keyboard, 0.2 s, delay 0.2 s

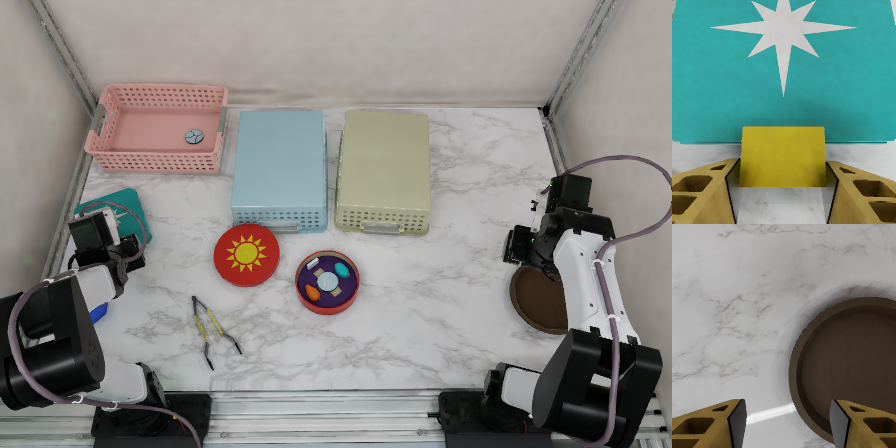R 370 842 430, 9 94 32, 97 0 -26, 46. L -431 925 481, -27 74 61, 91 0 40, 40. Camera 969, 1 86 51, 100 -1 0

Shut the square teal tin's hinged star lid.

R> x1 L> f1 s1 x1
